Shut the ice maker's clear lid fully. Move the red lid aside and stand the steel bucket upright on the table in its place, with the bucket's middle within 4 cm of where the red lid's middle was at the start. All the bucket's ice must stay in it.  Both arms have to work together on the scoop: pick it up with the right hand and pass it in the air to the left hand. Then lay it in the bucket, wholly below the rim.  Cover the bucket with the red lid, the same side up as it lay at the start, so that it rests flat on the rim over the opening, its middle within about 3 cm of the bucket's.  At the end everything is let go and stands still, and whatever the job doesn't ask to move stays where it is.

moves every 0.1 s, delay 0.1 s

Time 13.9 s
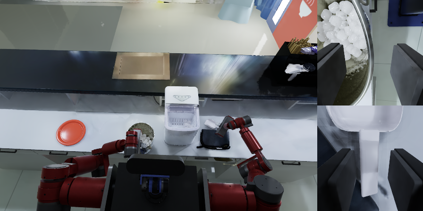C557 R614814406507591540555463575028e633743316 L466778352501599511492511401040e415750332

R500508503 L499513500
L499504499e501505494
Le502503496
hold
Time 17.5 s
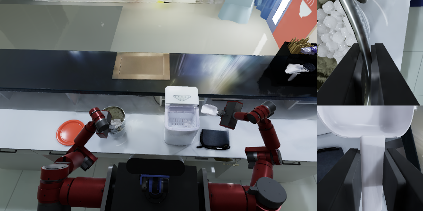C557 R585738394478579557534452581016e638728325 L411775383502600510492510401004e379746335

R440496498502494502490e456509521 L460499521
R436499497502494503490 L460498520
R438500497502494502490 L462498519
R439499497501494502490 L463499519
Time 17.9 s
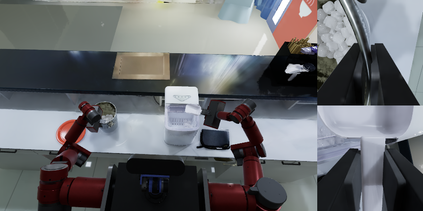C557 R563737394472577557529450582016e624729332 L397775391502600510492510401004e370742336

R439498497501494502490e451504510 L470498516
R440499498502494501490e448506506 L476498512
R436500496501494502490 L487499507
R438499496501494502490 L497499502
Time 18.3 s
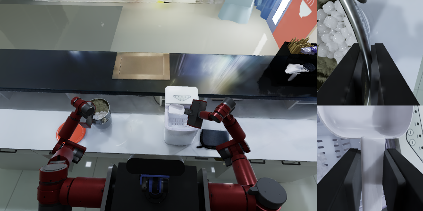C557 R534737395465575556523449583016e603730337 L386775398502600510493510401004e364738336

R440498496502494502490
R441499496502495502490e457495498
R440505494500495501490e456497494
R440510489498495501490
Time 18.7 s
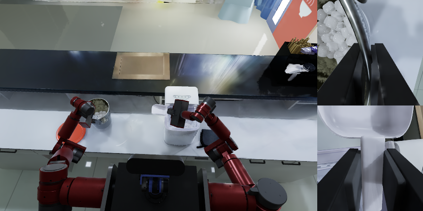C557 R508738395459573555518448583016e587728337 L386775398502599510493510401004e364737336

R449521482495496501490
R458532477492497501490
R469539474490498501490
R477542472489499500490
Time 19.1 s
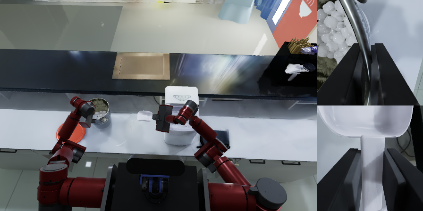C557 R490750387455577545515457589016e574729334 L386775398502599510493510401004e364737336

R484534478491500500490
R488525483493500500490e497504496
R494513491496500500490e500499500
R501503500
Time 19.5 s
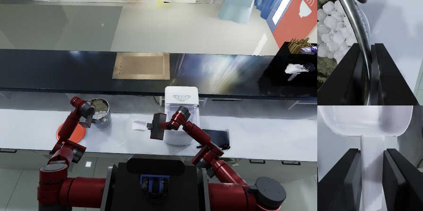C557 R484761380455581537515467593016e571732330 L386775398502599510492510401004e364738336

hold
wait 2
L500508500
L500516499
L499515498
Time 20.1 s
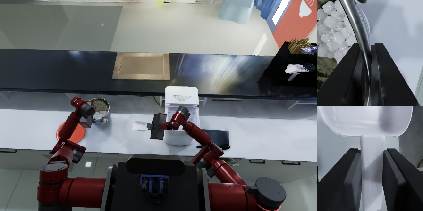C557 R484761380455581537516467593016e571732331 L386778398502599511492511401004e364738336

L499511499
L500509499
L500509499
L500505499
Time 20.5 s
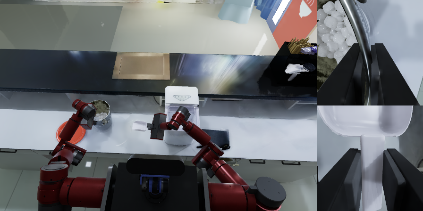C557 R484761380455581537516467593016e571732331 L386782398502599510492511401004e364740334

L500502499
hold
hold
L499500500500500500540
L499500500500500500540
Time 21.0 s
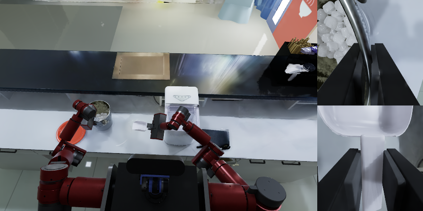C557 R484761380455581537516467593016e571732331 L386782398502599510492510401018e364741334

L500500500500500500540
L500500500500500500539
L500500500500500500523
hold
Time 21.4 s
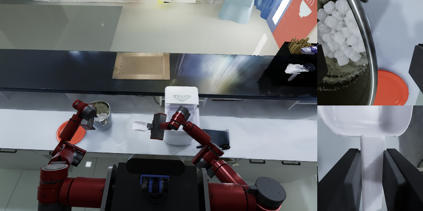C557 R484761380455581537516467593016e571732331 L386782398502599510492511401078e364740334

hold
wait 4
L500488500
L500476500
L506467500500500499500
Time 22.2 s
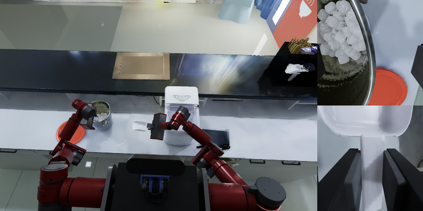C557 R484761380455581537516467593016e571732331 L386779398501599510492510401078e365739335

L513462499500500498500
L527466498499500495500
L538472496498500493500
L546474494498500492500
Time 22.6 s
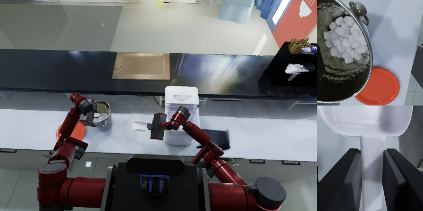C557 R484761380455581537516467593016e571732331 L396763395508599507493507400078e371734341

L551475493498500491500
L553475493498500490500
L554475492497500490500
L554477492497500491500
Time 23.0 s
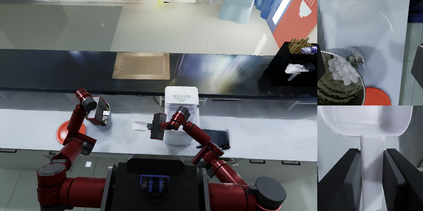C557 R484761380455581537516467593016e571732331 L415754391520598503495504400078e382732346

L554477492498500492500
L554480490498500493500
L555483490498501494500
L553489489499501497500
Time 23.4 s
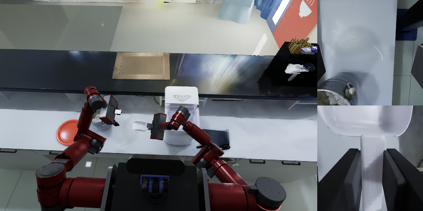C557 R484761380455581537516467593016e571732331 L438745386530595499496500400078e396729349

L551494489
L541497491
L530498492
L516499495
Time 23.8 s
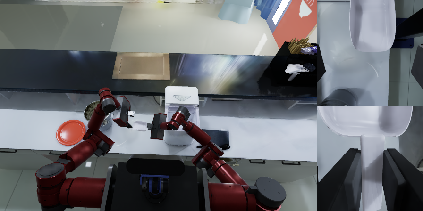C557 R484761380455581537516467593016e571732331 L459742381532595498496499400078e409727349

L504500498
hold
hold
L503511500501499499500
L507523501501498498500
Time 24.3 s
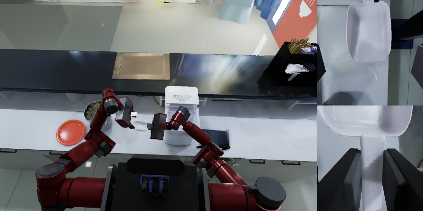C557 R484761380455581537516467593016e571732331 L461744381533594499496501400078e410728348

L507525500
L506522499
L506520499
L506520499
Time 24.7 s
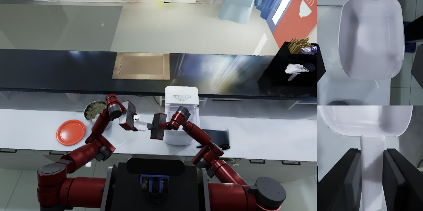C557 R484761380455581537516467593016e571732331 L463753381534594500498501400078e410733345

L503512499
L500503499
hold
hold
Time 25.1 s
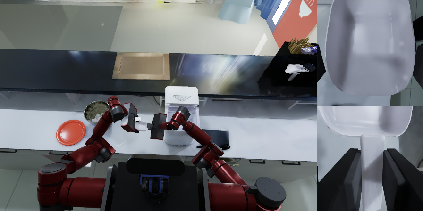C557 R484761380455581537516467593016e571732331 L465757381534594499498500400078e410736344

L500500500500500500460
L500500500500500500460
L500500500500500500460
L500500500500500500460
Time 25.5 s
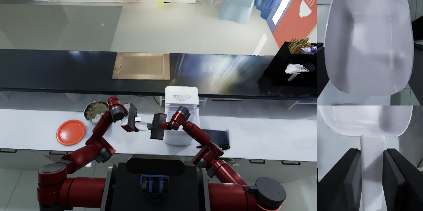C557 R484761381455581537516467593016e571732331 L465757381534594499498500400062e410736344

L500500500500500500460
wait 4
R500500500500500500530
R500500500500500500530
R500500500500501500519
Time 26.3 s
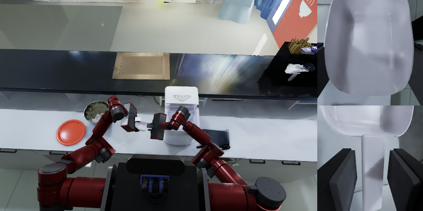C557 R484761380455581537515466593045e571732331 L465757381534594499497500400062e410736344

hold
hold
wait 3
R505492496 L487497500
R510483493 L475493501
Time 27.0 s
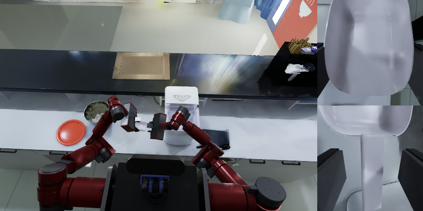C557 R485760379455581537516467593046e572732331 L462756380534594499497500400062e408736344

R513479493 L470493506501500502490
R515478491 L468495510501500503490
R518479489 L464497514500500504490
R519481488 L461498517500499504490
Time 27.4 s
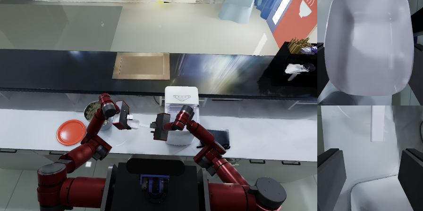C557 R491751374455582537516467593046e575731333 L449754385530595499497500400062e401733346

R525478484 L453498521500499505490
R531475480 L445499525500500507490
R531476480 L442498526500500508490
R531477481e503505499 L441497526500499507490
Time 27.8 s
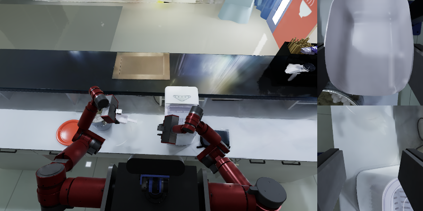C557 R501743366455582537516467593046e579731334 L430754394522597499496500400062e391728349

R524482485e497506496 L442497526500499507490
R515486486 L442497526500500507490
R508492494 L442497526500500507490
R502497500 L442497526500499508490
